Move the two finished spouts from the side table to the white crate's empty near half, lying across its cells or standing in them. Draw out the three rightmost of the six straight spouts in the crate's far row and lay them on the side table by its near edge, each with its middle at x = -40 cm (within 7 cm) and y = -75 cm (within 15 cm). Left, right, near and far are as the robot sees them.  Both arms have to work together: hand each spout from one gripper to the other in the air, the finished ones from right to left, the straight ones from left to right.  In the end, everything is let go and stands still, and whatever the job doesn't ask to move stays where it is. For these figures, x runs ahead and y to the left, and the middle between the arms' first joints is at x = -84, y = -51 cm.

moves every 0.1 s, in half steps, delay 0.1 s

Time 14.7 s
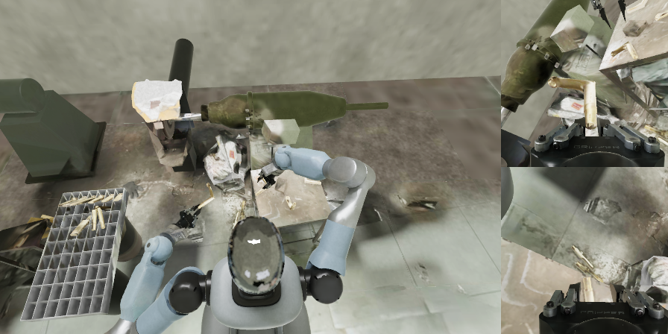C557 R510808424468595504445478581041e581686362 L433794385533544584548568445017e391767235

R560542590482486472500e428600558 L409510443504456478490
R548536573486490479500e444600545 L409510445504456476490
R520518544495496491500 L407512445504456476490
R504506522 L407510445506454478490
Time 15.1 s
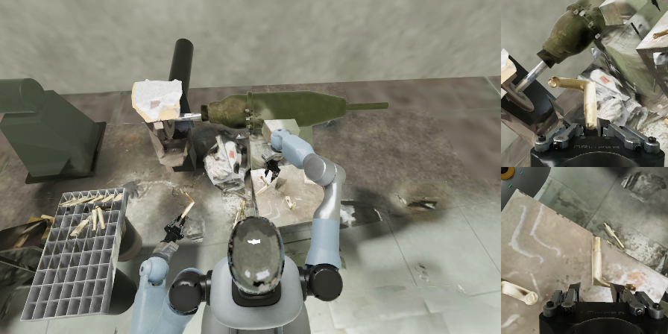C557 R521816437485598489435499576041e567701372 L416796376514538592571561464017e413768217

R503498506 L405512445504454478490
R504498502 L406512447504456476490
Re512512501 L404512447504456478490
Re514516501 L405512445504454478490e542480482
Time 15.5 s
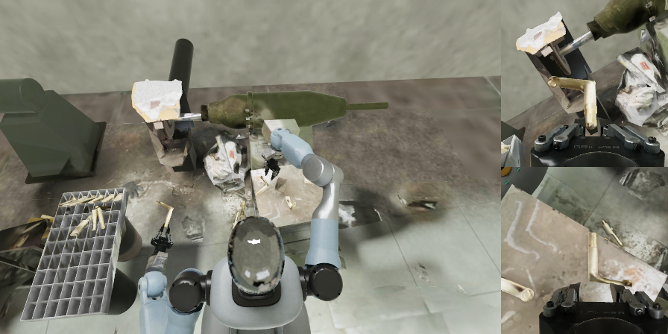C557 R521817439486598489435499576041e566704373 L395799363487534593588547496017e434768208

R498502498 L404510447506454478490e524476484
L409514445504458478490
L407514445504456478490
L404508447504454480490e512508503
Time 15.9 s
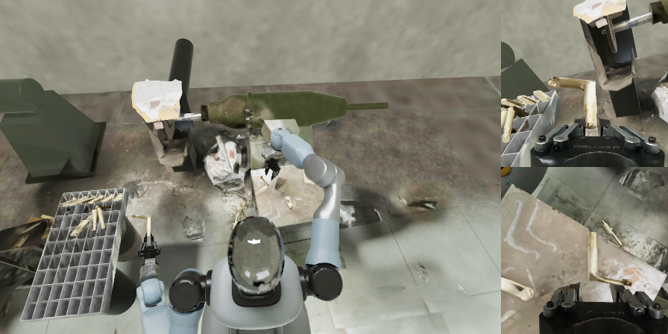C557 R521817439486598489435499576041e568705373 L375802352463535586591531527017e442767206

L406506451506456478490e494506503
Re512514501 L410510450504458478490
Re512516501 L406508449504456480490
L406502451506456480490e484538527
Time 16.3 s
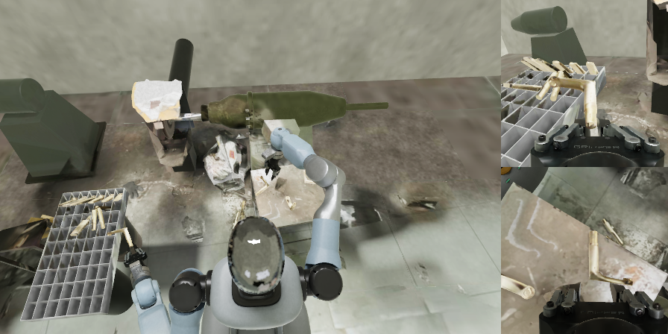C557 R521817439486598489435499576041e568706373 L357805341443541571581516556017e444772209

L404502451508458481490e468530525
L406506451506460482490
L408512455503470486490
L411514462505480492490e451500510
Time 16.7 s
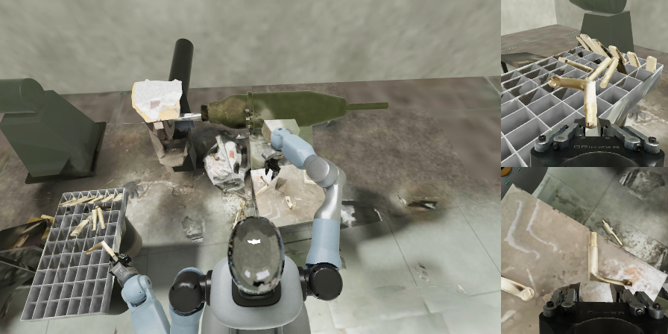C557 R521817439486598489435499576041e569706373 L338807330431548554562503578017e440780215

L411522458502488496490e443466485
L418532454
Re508512501 L433530462
Re508514501 L447524469e458454480
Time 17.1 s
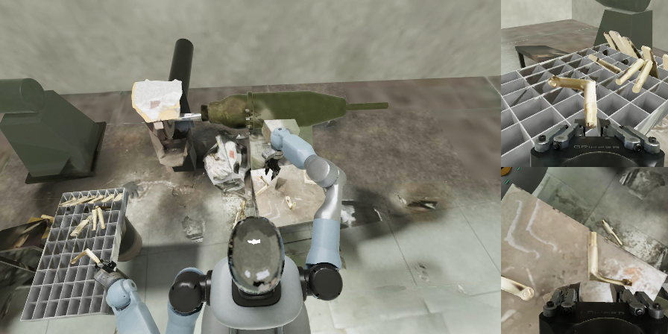C557 R521817439486598489435499576041e569707373 L323812323429550550557499582017e432777215

R496502500 L471510485e466460481
L491506491
hold
hold
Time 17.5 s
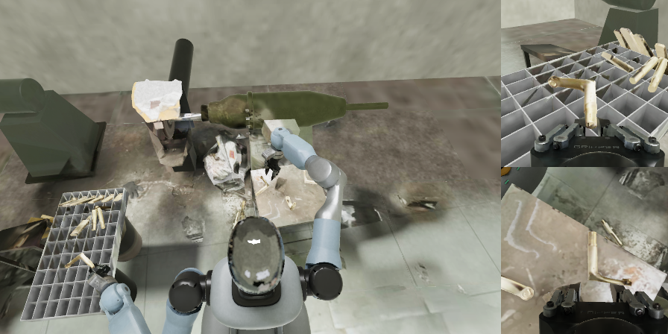C557 R521817439486598489435499576041e570708373 L317814320428550549556500583017e428773213

hold
hold
hold
hold
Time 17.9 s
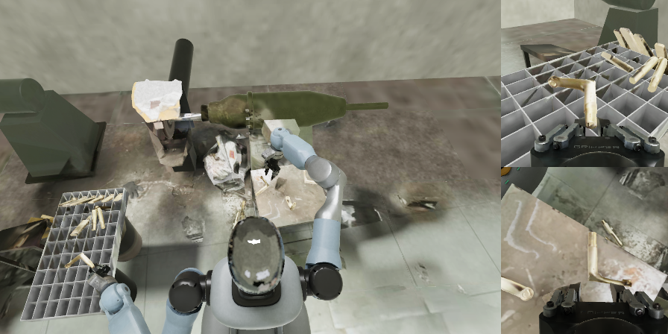C557 R521817439486598489435499576041e570708373 L317814320429550549557500582017e427772213

hold
R495514493 L504512504500498502490
R485530487500498498500 L507522509
R476552474 L511534513500496500490e490500503
R471564469 L509538511e488498503
R476566472 L509538509500498500490
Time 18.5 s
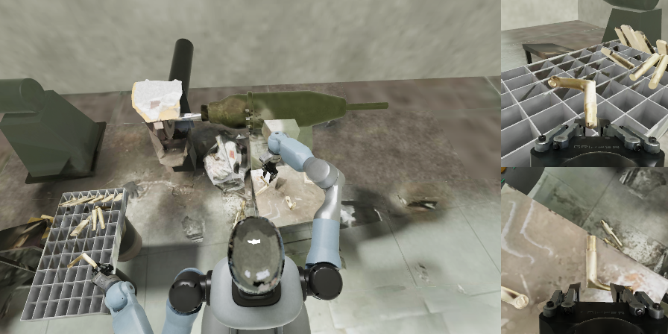C557 R518823437486599490435498576041e569710374 L319818322427549548555500584017e427773213

R480560476498496498500 L504534502
R487548485e497540506 L502524500
R493542489e504540504 L500518500
R492530495 L500508500500500500526
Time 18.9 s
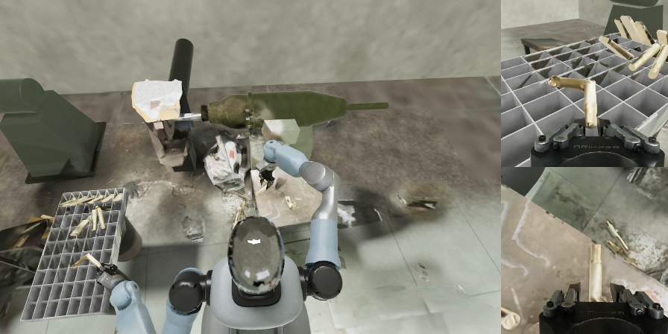C557 R515835433488599489433500574041e567716375 L319824323426548547554501584017e426774214

R494522497 L502504500500500500526e492492497
R496510500500500500460 L502504500500500500523e492490497
R496504500500500500460 L502506498498500498507
R498500502500500500469 L502504498
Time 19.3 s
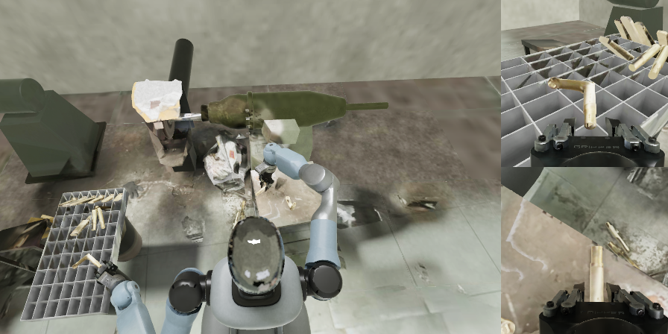C557 R514838433488599489434500575024e568720375 L319824323426548547554500584042e425773214

R498500500500500500484e506508501
R496500498500500500484e506508501
R496500498500500502484
hold
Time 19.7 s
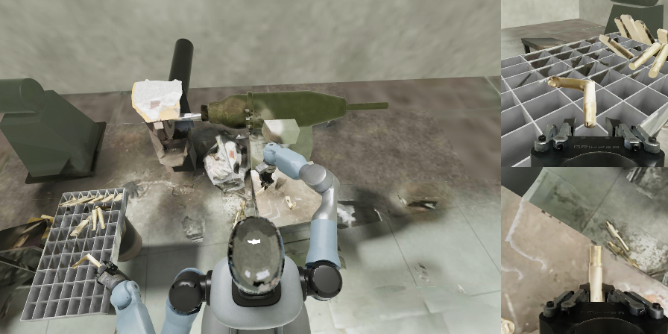C557 R514838433488599489434500575017e568721375 L319824323426549547554500584042e425773214

hold
hold
R500480500 L509482495
R500460500 L515462489
R490434499504504504490 L533444495500506504500
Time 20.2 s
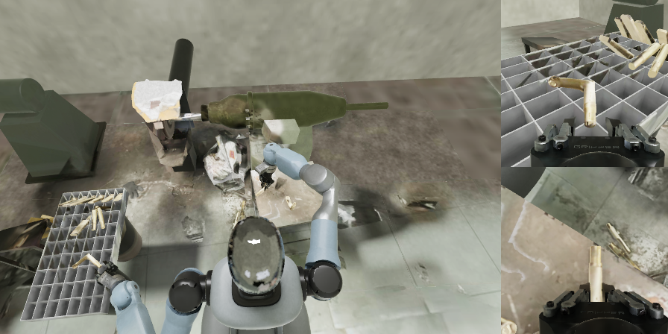C557 R514837432488599488433501575017e570719375 L321822322427549547554500584042e426772213

R481422492507506509490 L548436502499512508500
R464422475516510518490 L574446523497526514500
R449428459522514526490 L593458539496536518500e514424459
R439434438523516530490e609464452 L608474550494544520500e505418462
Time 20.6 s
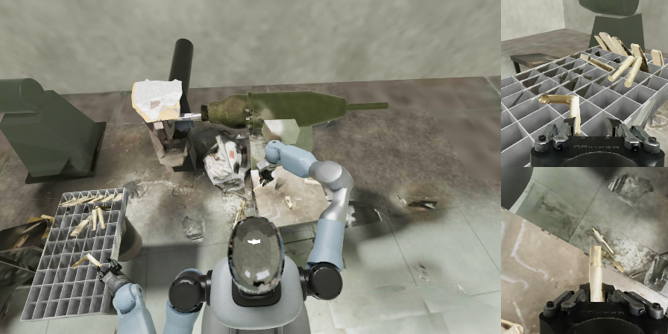C557 R510823431478598498440488579017e580710371 L331811324429544555564506577042e430763207

R432438432525518532490 L614482553492548521500
R428440427527516535490 L614484555494548522500
R428438425527516535490 L614484553494546522500
R430438425525516534490 L614484555492546521500
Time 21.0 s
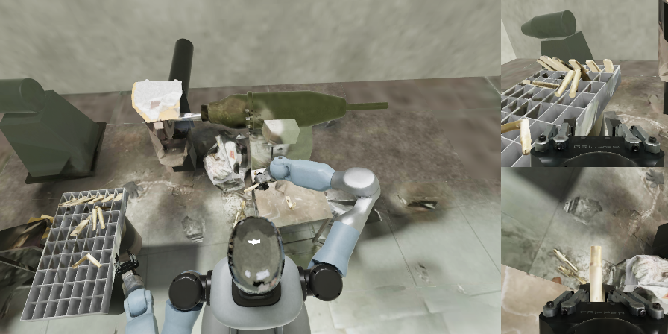C557 R498811421458588522459460582017e600707361 L353805335444536575583521552042e430749201

R428438427525516534490 L613482557492548519500e464448497
R432444430525518532490 L613480557494548522500e460454502
R434446428525516532490e514532495 L614480555494548522500
R445456439520512526490e500520504 L616480555494548522500
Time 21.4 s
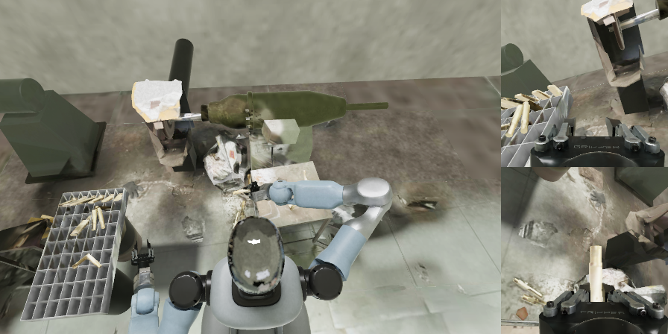C557 R486798409444569546483436575017e610713356 L375801347466533588590538521042e424740201

R460468450514510519490 L614478555494546522500
R478484472507504511490 L614480555494546522500
R489494485e487478507 L615478557494548522500
R496494502e481460508 L611478556494548522500e432504536
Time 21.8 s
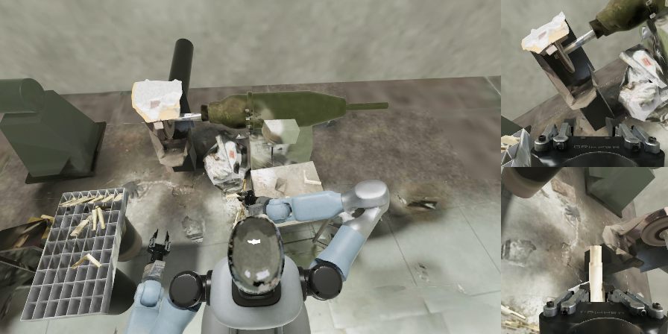C557 R479793401440558554495430571017e609716357 L398797358491534594584552489042e413736205

R499492506 L612476554494548524500e428512544
R500494504 L611472556496548524500
R500496504 L613470557496548524500
R500496504e479462506 L611472556496548524500
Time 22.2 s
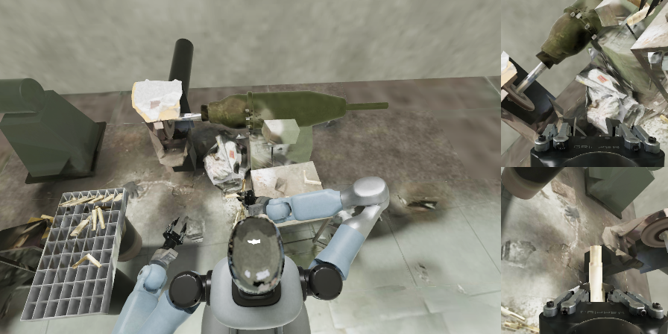C557 R479793401439558554495429571017e607712358 L420793369517539590566563460042e396737216

R500496504e475454508 L613472557498550524500
R500498504 L611472556498550524500
R502502502 L609472556496548524500e403496660
Re480466504 L603472556496546524500e416478677
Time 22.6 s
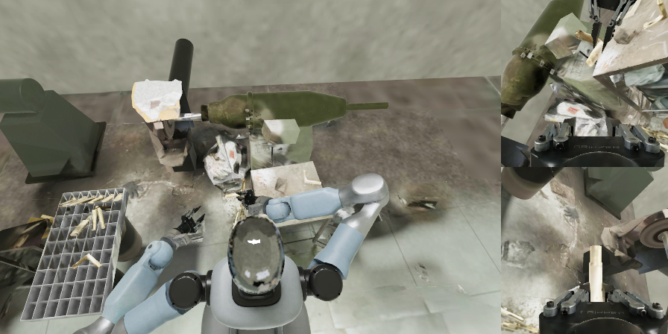C557 R479793401439558554495429570017e605707358 L443789380540548579537570439042e376737241

Re475456506 L599474555498544522500
L578480545498536520500
L559484537499528516500
L530490523499514508500
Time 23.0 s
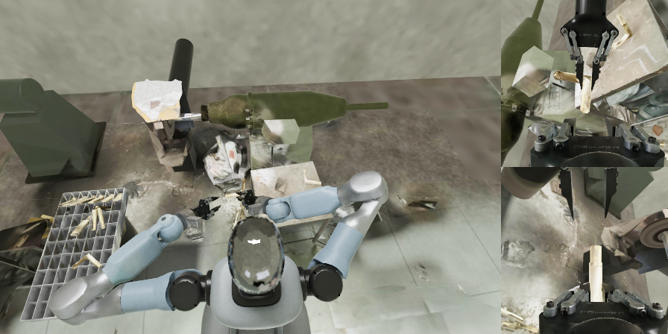C557 R479793402439558554495429570017e603703359 L462785389553556564509571430042e363729273

Re484476503 L507496511
Re486480503
hold
hold
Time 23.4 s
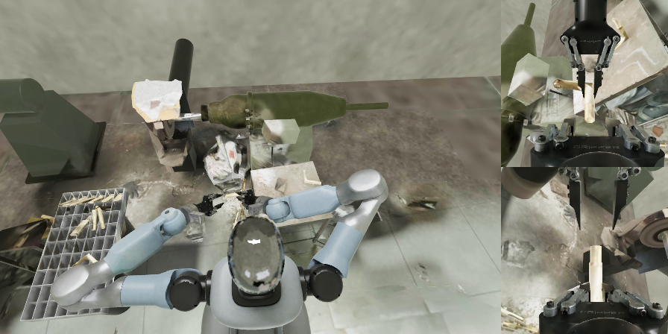C557 R479792402439558554495429570017e602701359 L465784391554557562504571430042e363726280

hold
hold
hold
hold
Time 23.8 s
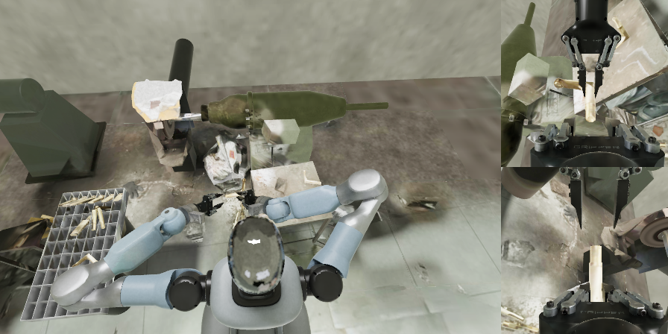C557 R479793402439558554495429570017e602701359 L464784391554557562504571430042e363725280

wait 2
L503506506
L507512511
L512520517
L514526521498500502500
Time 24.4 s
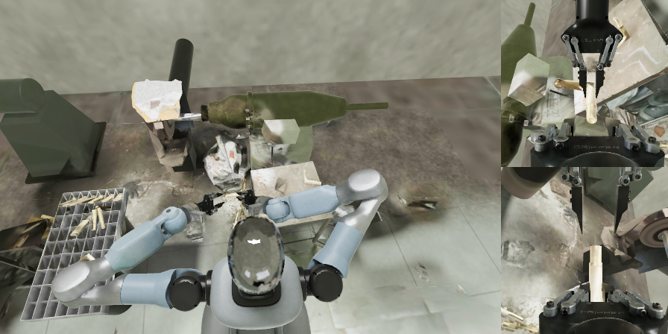C557 R479793402439558554495429570017e601701359 L466785393554557562504572430042e363724284

L516528524
L514528523
L510526517500500502500
L509520515
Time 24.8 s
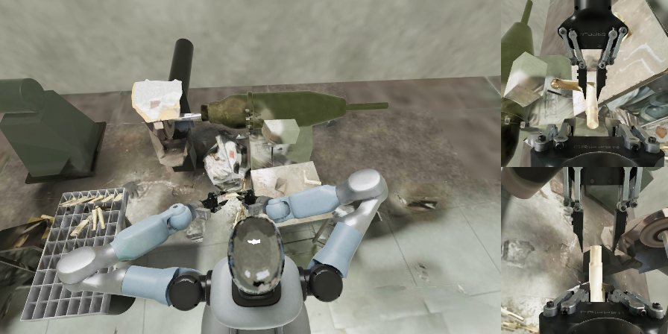C557 R479793402439558554495429570017e601701359 L469789398554558561503571430042e364720294

L505512509500500502460
L500506504500500502460
L500502500500500500469
L500500500500498500484
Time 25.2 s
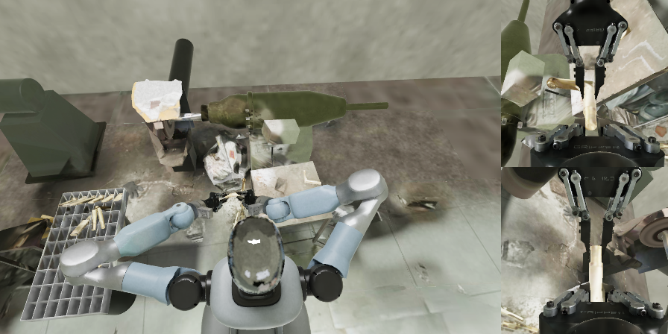C557 R479792402439558555495429570017e601701359 L470791399553559561502571430017e364718298

L498500502500498500484
L500500500500500500484
L500500500
L498500500
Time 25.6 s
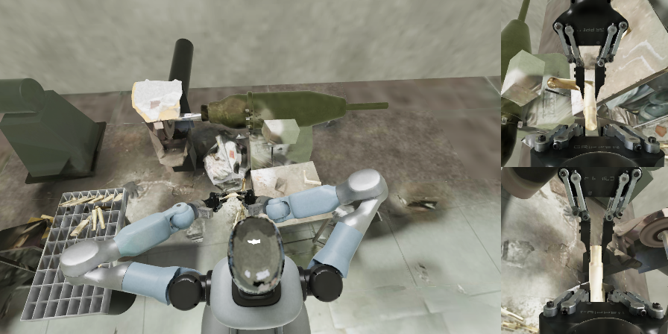C557 R479792402439558555495429570017e601701359 L470791399553559561502571430017e364718298

R500500498500500500526 L500500500
R500500498500500500526 L500500500
R500500498500500500522
R502500498500500500507e484476503
R515488487e497462488
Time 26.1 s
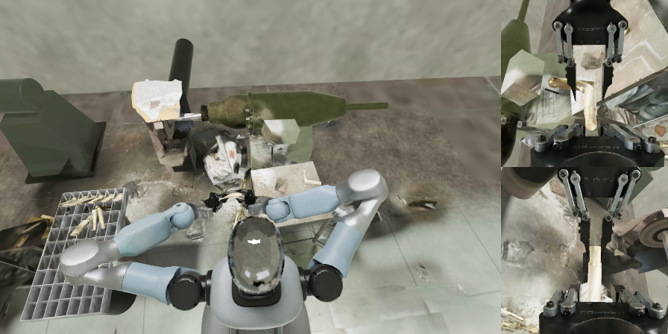C557 R479792402439558555496429570041e602700358 L470791399553559561502571429017e364719298

R528476476
R533472473497494508508 L474500498500498498490
R532474477497486516508 L448500493500496498490
R528490497494480522506 L417504482503484492490
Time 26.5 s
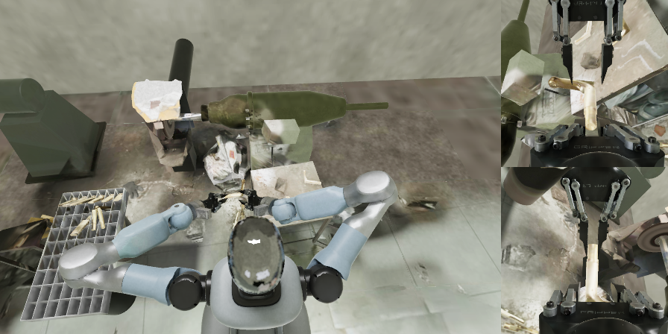C557 R482788398437556553495429570043e605695354 L469791398554559561502571429017e364719296

R519500510491476527500 L406502469503474486490
R518510528491478529500 L408510449502464480490
R517514532491476529500 L415510440504460478490
R515516530491476529500 L418512432504458476490
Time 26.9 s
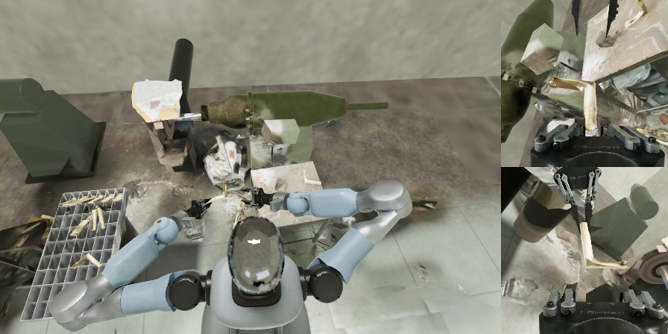C557 R485786397416542534495432573049e616701346 L447793392544552573524572434017e366732264

R517514534493478530500 L420510434506456476490
R514514527494482524500 L417512436504456476490e597536344
R510510525496486518500 L418512434504456474490e607526359
R505504516497492510500 L415510438506456474490
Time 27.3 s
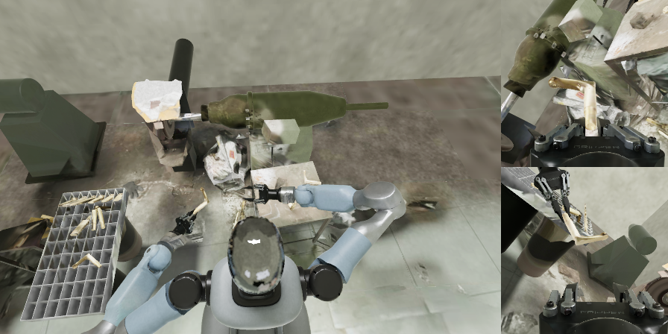C557 R487788401405526518496434575049e616710349 L429795379527543586554568450017e382740231

R503504510e508524497 L415512436504456476490
R500496504e515522491 L413514436504456476490
R502498504 L413512436506454476490
L411514438504454476490
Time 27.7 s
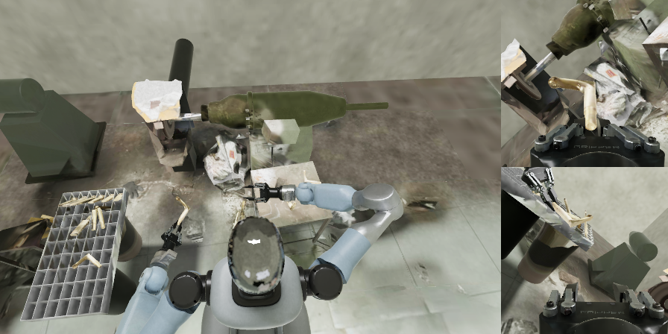C557 R487789402404524515495435576049e617714350 L410797366505536593577558473017e403740211

L411514438504456476490
Re511516491 L411512438506456478490e596508461
Re513520489 L409514436506454478490e591512468
L409510439506454478490
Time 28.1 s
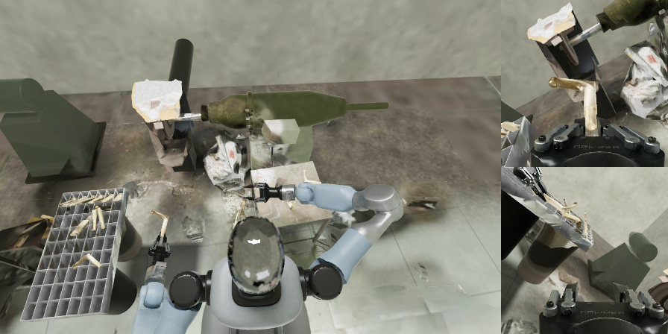C557 R487788402404524515496435576049e617715349 L392800353480535592589545502017e422740202

L411510440506456478490
L409510439506456478490
L407510439506456478490e529500495
Re513520489 L409508439506456478490e512498497
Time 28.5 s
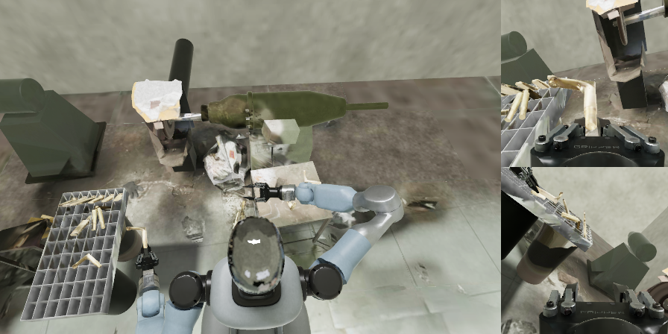C557 R487788403404524515496435576049e618716349 L374803340458536583590529533017e434742199

Re513520489 L411512438504456480490
L409510438506456480490
L409506439508456479490e500518504
L407506439506456480490e485514507
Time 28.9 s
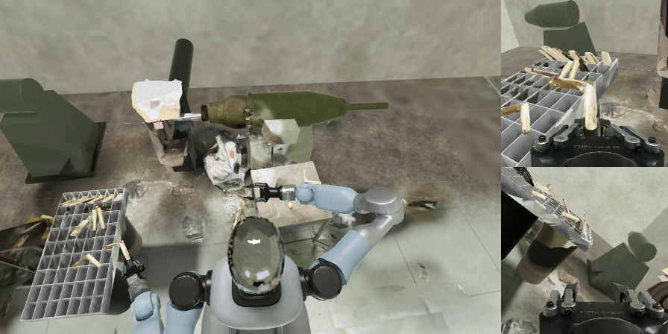C557 R487788403404524515496435576049e619719348 L356806327440542568578513562017e437745199

L411510442504458482490
Re509518491 L414514450505468486490
Re511520489 L416520454505476488490e473518510
L418532456503486494490e465504509
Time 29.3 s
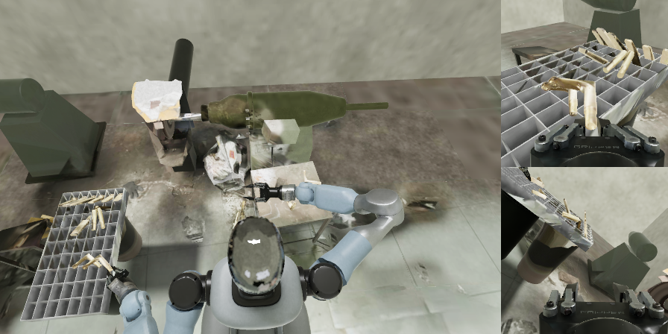C557 R487788403404524515496435576049e620720347 L339810315430549552560501580017e435749200

L419538461500494500490
L433544464
L442542471
L463538483
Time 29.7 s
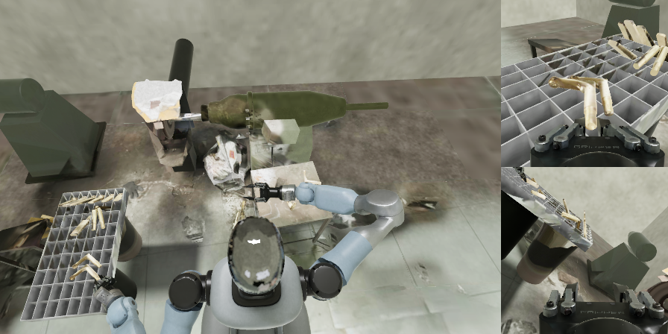C557 R487788403404524515496435576049e621721347 L324817308428550549556500583017e429750202

Re509516493 L481536490
Re509516491 L494528499
L498520502
L500510504e490498501
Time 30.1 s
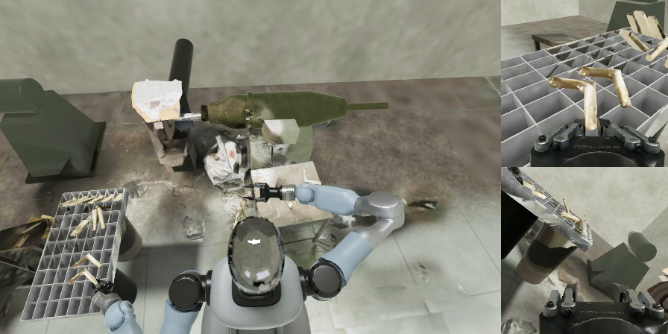C557 R487788403404524515496435576049e621723346 L321823305428550548556501583017e427753203

L502506504e492494501
L502504502
L502504500
L502504500
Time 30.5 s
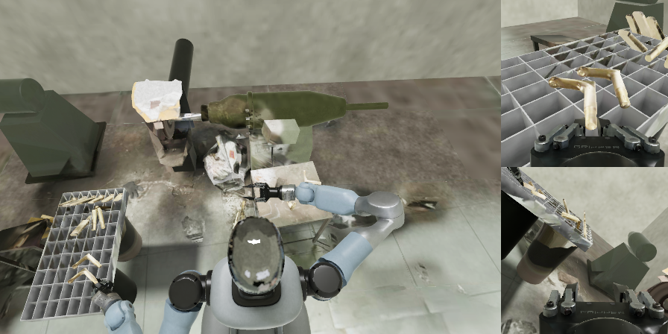C557 R487788403404524515496435576049e621723346 L320824306428549549556500583017e426752203

L502504498
L502504498
L502504500
L502502500
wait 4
L502502498500500498526
L502502498500500498526
L502500500500500500523
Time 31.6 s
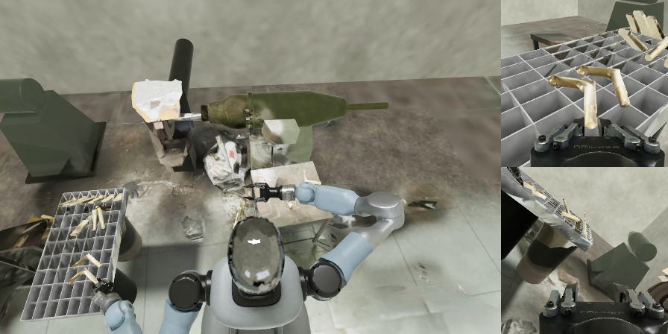C557 R487788403404524515496435576049e622723346 L321824306428550549556500583027e426752203

L498496500500500502507
L504476496
L513456491
L520440506500504500500
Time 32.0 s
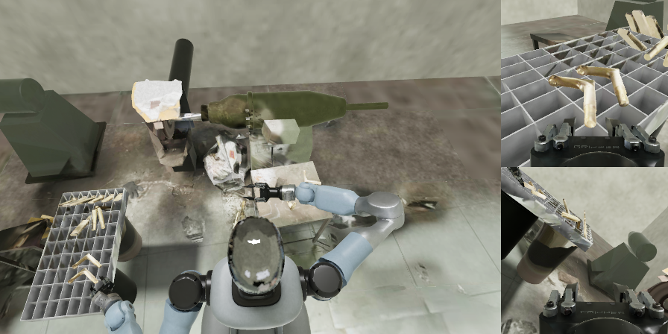C557 R487788403404524515496435576049e622723345 L322822305428550548556500583042e427751203

L522432522498508500500
L518436564494516501500
L513446598492522501500
L512454628492528499500
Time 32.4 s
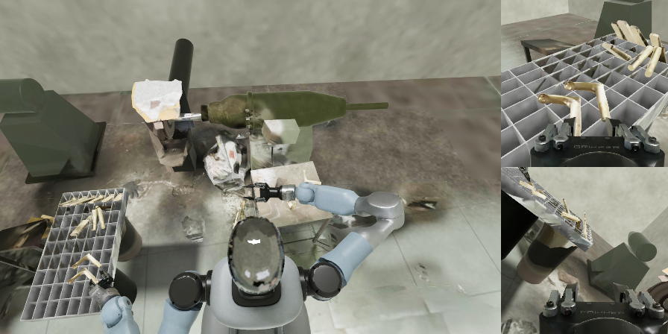C557 R487788403404524515496435576049e622723345 L326812313433553552562502578042e424745202

L508458631490528499500
L506458637490530501500
L504460635492530501500
L502466633492528499500
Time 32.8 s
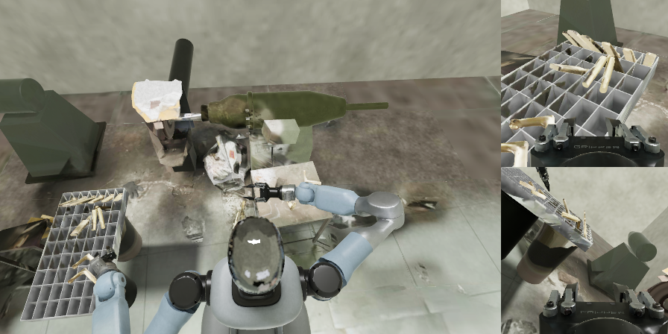C557 R487788403404524515496435576049e622723345 L328804339445558560577507563042e403743212

L502470633492528499500e389464590
L496486634492528499500e390452602
L488506629488528499500
L481522625488526499500
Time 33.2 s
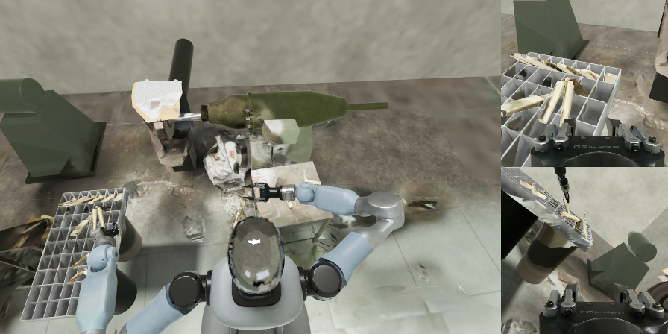C557 R487788403404524515496435576049e622723345 L329801367460562567589509545042e382737230

L477526622490524499500
L479526597492520499500
L479518576494514501500
L484510539496506502500
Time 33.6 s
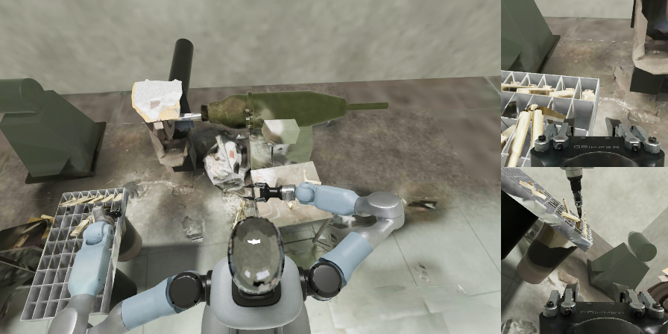C557 R487788403404524515496435576049e622723345 L327806389472567568595510529042e369733252

L493502513
L496500500
hold
hold
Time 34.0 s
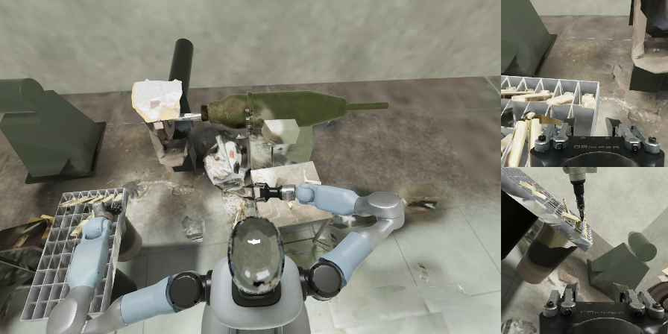C557 R487788403404524515496435576049e622723345 L326807392473568568596511527042e367731257

hold
L495506514502502500500
L490512525502504502500
L485522533500504504500
L481528536500504504500
L483532535
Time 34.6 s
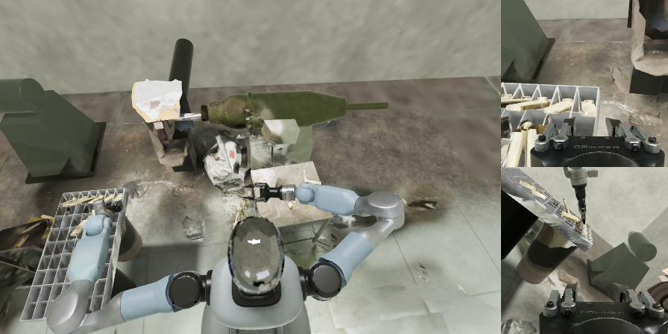C557 R487788403404524515496435576049e622723345 L324809398473567570596512525042e365730263

L483534529
L488528521
L491522515
L493512507500500500460
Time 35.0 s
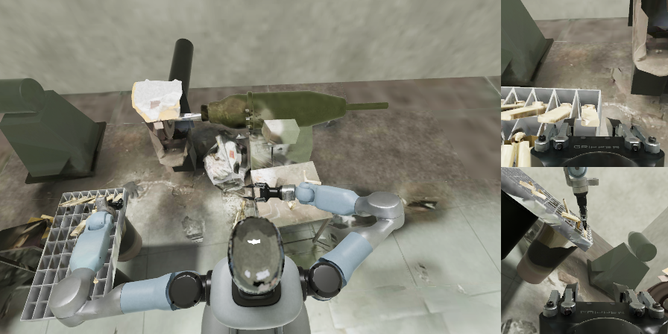C557 R487788403404524515496435576049e622723345 L321814404473567570596513524042e364728271

L498506502500502500460
L500504498500500500469
L500504500500500500477
L500504500500500500477
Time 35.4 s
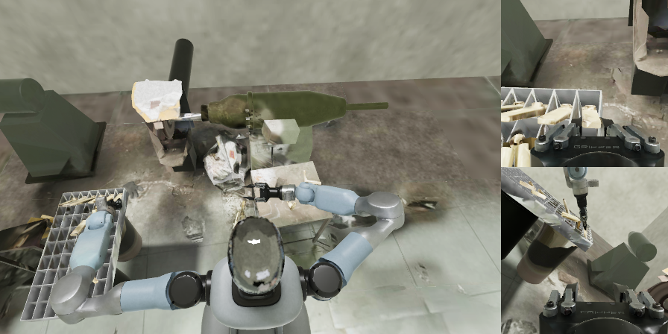C557 R487788403404524515496435576049e622723345 L321815404474566570596513524025e363727273

L500504498500500500477
L502504498
L502504498
L500504498
L500504498
L503482492
L505460488
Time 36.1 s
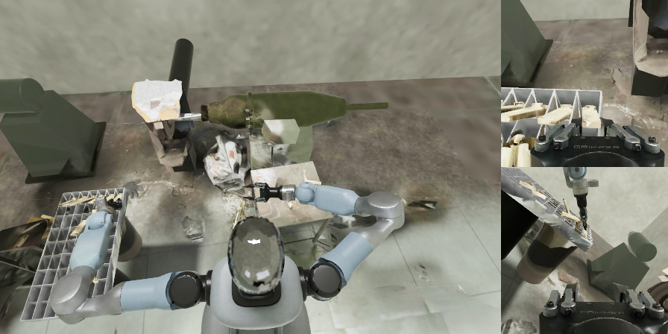C557 R487788403404524515496435576049e622723345 L321815404474566570596513524025e364728272

L508428483
L511404485
L527396490506506501490
L541402496508512501490
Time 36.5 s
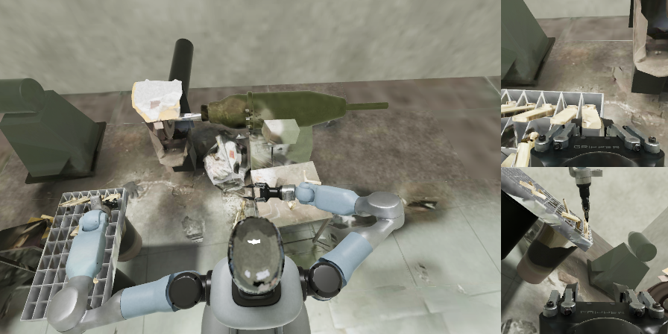C557 R487788403404524515496435576049e622723345 L322803399474568569596513524025e365730263

L572432499512524503490
L596452503515532507490
L624478503517542508490
L634488506517546508490
